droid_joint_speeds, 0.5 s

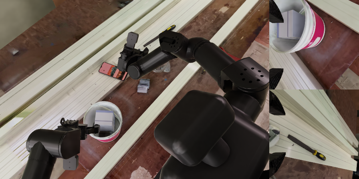R joints -72 -27 122 -65 -140 -51 -76, 552 -427 121, 25 -79 -56, -95 -30 0, 82. L joints -75 51 -80 -112 -90 -64 -15, 429 108 199, 25 -34 -91, 80 60 -1, 96. Camera 86 177 1140, 28 -33 -90, -77 -64 0

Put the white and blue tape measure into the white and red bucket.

[0.00, 0.00, 0.00, 0.00, 0.00, 0.00, 0.00, 0.22, -0.12, 0.20, -0.04, 0.05, -0.36, 0.00, 0.52, 0.05]
